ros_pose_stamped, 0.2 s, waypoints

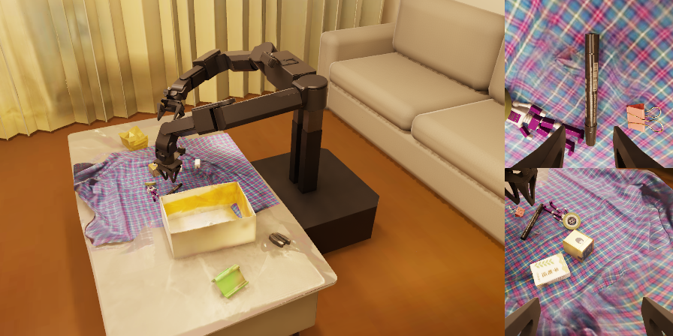R 611 -229 183, 60 62 -50, 72 -70 0, 76. L 694 82 76, -1 -2 -100, -58 82 -1, 36. Base. Camera 1026 1649 1200, -34 -75 -56, -91 41 0
right_pose: {position: {x: 0.6114, y: -0.2286, z: 0.1829}, orientation: {x: -0.799, y: -0.337, z: -0.459, w: 0.196}}
right_gripper: {position: 0.0759}
left_pose: {position: {x: 0.6939, y: 0.0819, z: 0.0762}, orientation: {x: 0.303, y: -0.953, z: 0.009, w: 0.007}}
left_gripper: {position: 0.0356}
base: {forward: 0.0000, left: 0.0000, turn_left: 0.000}

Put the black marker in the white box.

right_pose: {position: {x: 0.6114, y: -0.2284, z: 0.1829}, orientation: {x: -0.798, y: -0.337, z: -0.459, w: 0.196}}
right_gripper: {position: 0.0769}
left_pose: {position: {x: 0.6948, y: 0.0879, z: 0.0471}, orientation: {x: 0.303, y: -0.953, z: -0.001, w: 0.001}}
left_gripper: {position: 0.0369}
base: {forward: 0.0000, left: 0.0000, turn_left: 0.001}
